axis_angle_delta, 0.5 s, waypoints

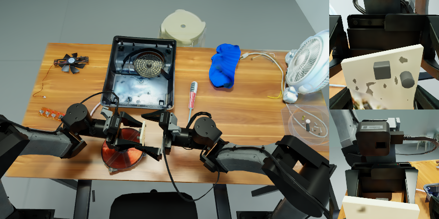R 245 14 173, 13 99 -1, 99 -13 -1, 98. L 247 26 144, -13 -99 -1, -99 13 2, 62. Camera -1 -29 818, 45 -3 -89, 1 -100 4

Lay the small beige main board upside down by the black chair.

right position: 0.1 0.0 0.0; rotation: -0.93 0.28 -0.23 0.5; gripper: 5.6
left position: 0.0 0.0 0.1; rotation: -0.04 -0.35 0.94 0.4; gripper: 2.1
